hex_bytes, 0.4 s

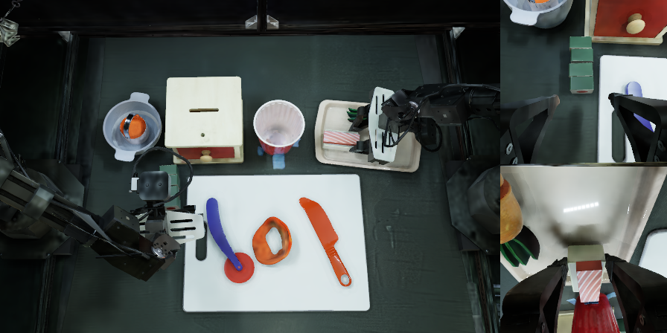R 216 964 382, -30 95 4, -11 1 -99, 37. L -162 923 219, -3 81 59, 100 -1 6, 58. Camera 991, 0 95 32, 100 0 0

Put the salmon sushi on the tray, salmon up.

8087FC7F17FE7FC8032947F87F78037FA7FB7F5000
